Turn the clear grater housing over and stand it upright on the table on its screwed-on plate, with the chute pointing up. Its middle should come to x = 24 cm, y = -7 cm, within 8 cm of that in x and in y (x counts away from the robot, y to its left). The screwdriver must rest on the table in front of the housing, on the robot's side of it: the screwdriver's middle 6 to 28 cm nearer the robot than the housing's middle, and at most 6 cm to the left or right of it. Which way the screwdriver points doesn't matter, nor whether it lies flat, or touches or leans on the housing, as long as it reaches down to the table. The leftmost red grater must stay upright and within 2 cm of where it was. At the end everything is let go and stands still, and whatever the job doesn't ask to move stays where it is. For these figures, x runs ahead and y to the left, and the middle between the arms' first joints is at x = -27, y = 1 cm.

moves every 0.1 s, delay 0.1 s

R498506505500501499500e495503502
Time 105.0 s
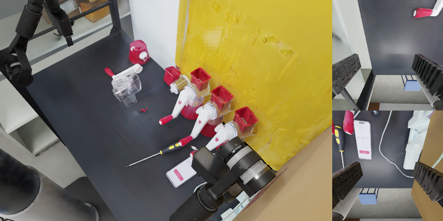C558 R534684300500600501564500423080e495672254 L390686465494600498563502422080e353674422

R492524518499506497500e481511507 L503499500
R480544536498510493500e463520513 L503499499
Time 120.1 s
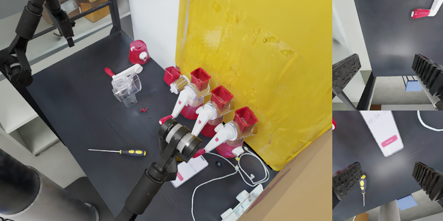C558 R503707324501600500511500401080e468683262 L392688464497600497559499419080e352675421

L519532485496519490500e482515488
L521537479495521488500e478517485
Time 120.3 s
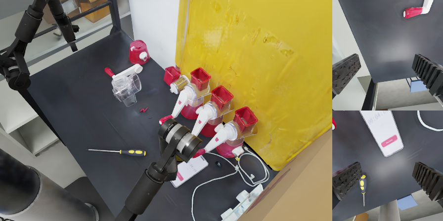C558 R503707324501600500511500401080e468683262 L396693462504600495547494412080e349677419

L523540471494523486500e474519483
L526541463493525483500e471520480
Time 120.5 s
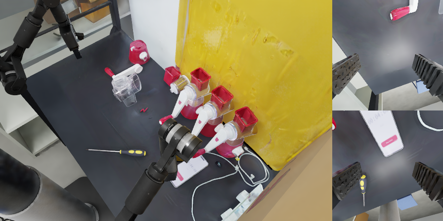C558 R503707324501600500511500401080e468683262 L402701457513599490530486406080e345681416

L526540455493525480500e467520477
L525538448493524477500e464520474
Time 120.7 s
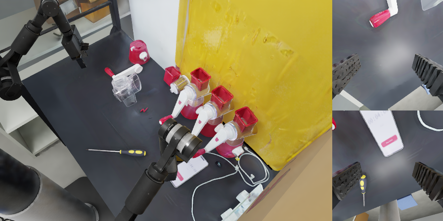C558 R503707324501600500511500401080e468683262 L409709449525595481508478403080e338685411

L523533443492522475500e461518473
L520526440492519474500e460516472
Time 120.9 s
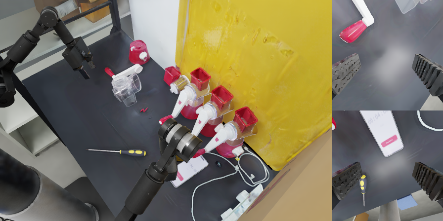C558 R503707324501600500511500401080e468683262 L415716438538588471486474404080e331689406

L517519439492516472500e458514470
L514511440492511471500e456511469
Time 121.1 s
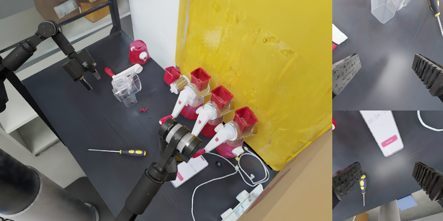C558 R503707324501600500511500401080e468683262 L422720422554572457462475411080e320692399

L508505446493506472500e455508468
L503500453494501473500e455505468
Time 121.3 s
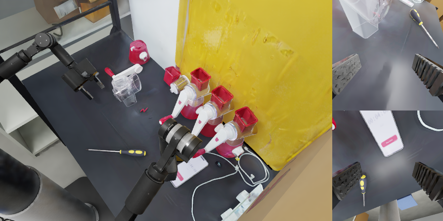C558 R503707324501600500511500401080e468683262 L424720413564560452454479413080e314694394

L500497463494496475500e455502468
L496496472495493478500e457499469
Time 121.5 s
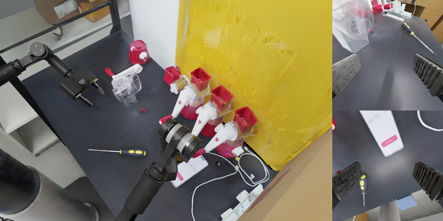C558 R502707324501600500511500401080e468683262 L426719404575543450451486414080e304695387

L492496481495489481500e459496470
L488499490496486485500e460494471
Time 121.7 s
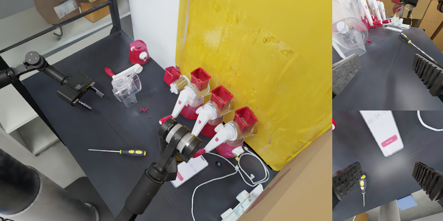C558 R502707324501600500511500401080e468683262 L426717400585528454455492411080e296694381

L484504497497485489500e462492473
L482507501498484492500e465491476
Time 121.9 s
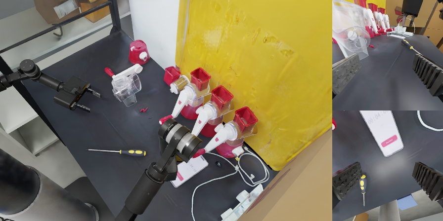C558 R502707324501600500511500401080e468683262 L424716399592517464464494407080e288693376

L481510504499484495500e469490478
L480512505498486498500e473490481
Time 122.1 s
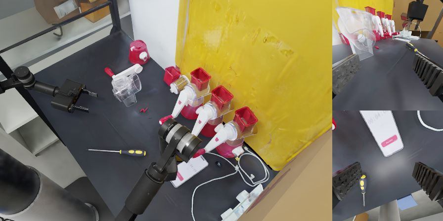C558 R502707324501600500511500401080e468683262 L421717400596511475476496403080e281691371

L481512506498488500500e478491485
L484511505499490501500e482492488
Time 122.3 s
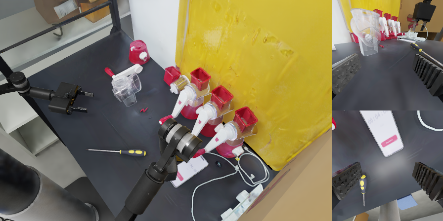C558 R502707324501600500511500401080e468683262 L417719402598509485486495401080e276689367

L487509503500493501500e487494491
L492506501500496501500e493496495
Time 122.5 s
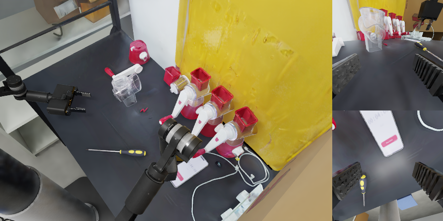C558 R502707324501600500511500401080e468683262 L414721403599510492492495400080e273688365

L497503500e497499498
hold
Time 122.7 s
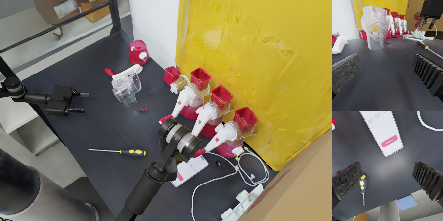C558 R502707324501600500511500401080e468683262 L413722403599510494495495400080e271687364

hold
hold
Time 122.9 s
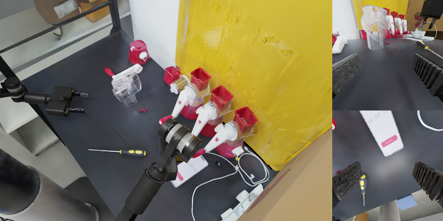C558 R502707324501600500511500401080e468683262 L413722403599510494495495400080e271687364

hold
L501501500e501501500
L506502501500498500500e503501500
L513502503500495500500e506503501
L519502503500493500500e509504501
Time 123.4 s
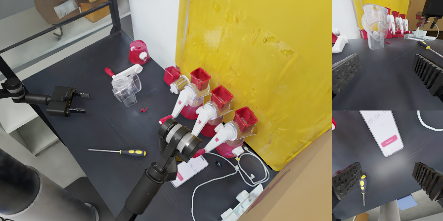C558 R502707324501600500511500401080e468683262 L414723404599511497498495400080e272687364

L523502503500491500500e512505501
L526502502499489501500e514505500
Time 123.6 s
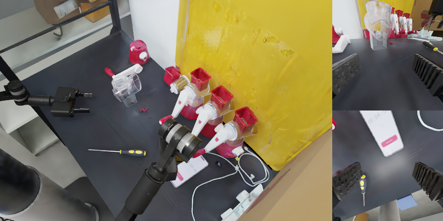C558 R502707324501600500511500401080e468683262 L418723405599511504504495400080e274688364

L527502501499488501500e516506501
L527500500500488501500e517506501
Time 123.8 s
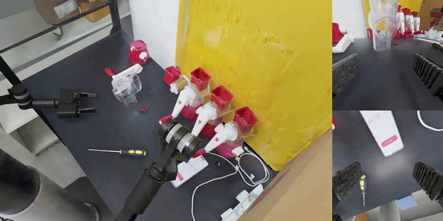C558 R502707324501600500511500401080e468683262 L424724406598512513513495401080e276689364

L526500499500488502500e518506501
L524497497501488502500e518505500
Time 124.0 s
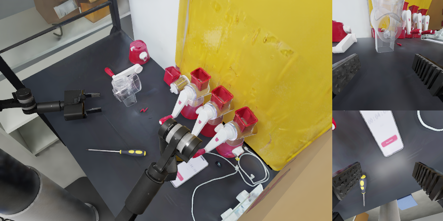C558 R502707324501600500511500401080e468683262 L429725406597514522523495403080e280690364

L520495494501488502500e518505500
L517495494500489502500e518504498
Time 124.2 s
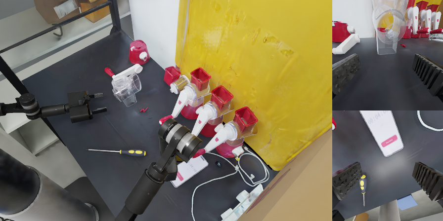C558 R502707324501600500511500401080e468683262 L433724406594515532533497406080e283692365

L514494493501489502500e517504499
L511493493501490501500e516503500
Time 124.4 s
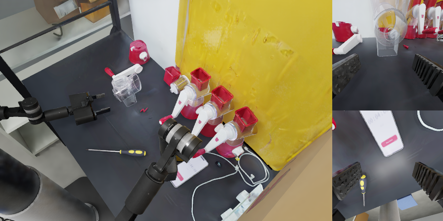C558 R502707324501600500511500401080e468683262 L436723406590517540541498409080e287692364

L508493492501492501500e514503500
L505494494501494501500e511502500
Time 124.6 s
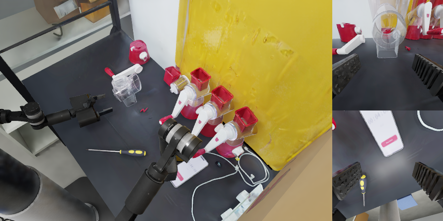C558 R502707324501600500511500401080e468683262 L438722404587517547548499412080e290693364

L504495494500496501500e508501500
L502497496500497501500e506501500
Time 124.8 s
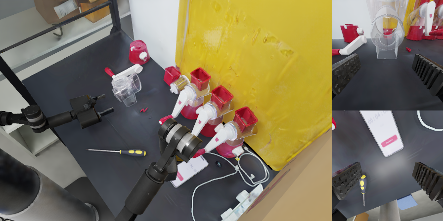C558 R502707324501600500511500401080e468683262 L438721403584518551552500415080e292693364

L501498499e503500500
L501499500
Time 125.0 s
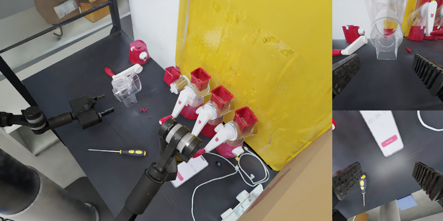C558 R502707324501600500511500401080e468683262 L438721403583518552553500415080e293694364

hold
hold
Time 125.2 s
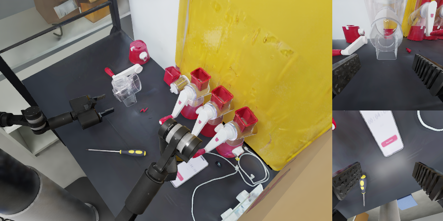C558 R502707324501600500511500401080e468683262 L439720403583518552553501415080e294694364

hold
L508502505500499499500e509500497
L521506514501499498500e524500490
L523507516e528499488
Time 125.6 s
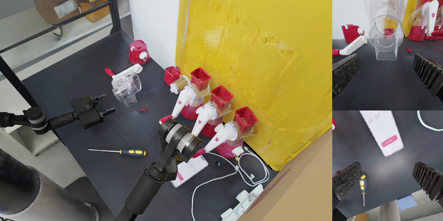C558 R502707324501600500511500401080e468683262 L441722404583517553553500415080e296694363

L512503509e516499493
L503500503
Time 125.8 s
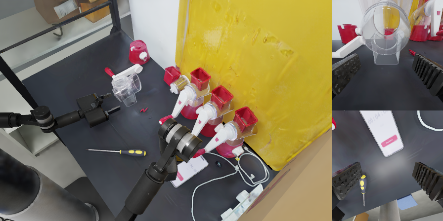C558 R502707324501600500511500401080e468683262 L445723407583516553554500416080e300694361

hold
hold
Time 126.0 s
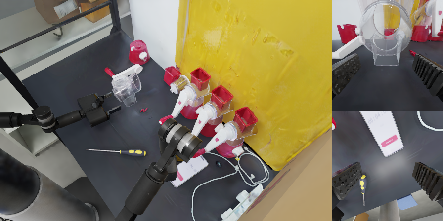C558 R502707324501600500511500401080e468683262 L446723407583516553554500416080e301693361

hold
L505501503500499500500
L510502507
L513501508e512505523
